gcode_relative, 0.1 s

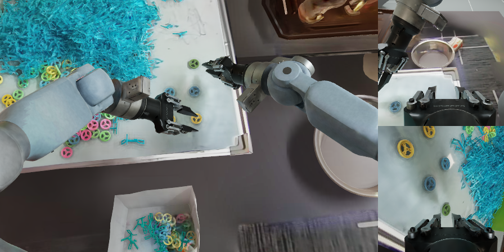R 691 -71 39, 53 53 -66, 47 47 75, 21. L 513 -17 110, -6 -72 -69, -100 9 0, 37. Camera 134 39 1158, 33 -4 -94, -11 -99 0

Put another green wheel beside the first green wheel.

T1 G91 G1 X-0.4 Y0.4 Z-0.3 A0.0 B0.0 C0.0 S21.9
T2 G91 G1 X0.0 Y0.0 Z0.0 A0.0 B0.0 C0.0 S36.6
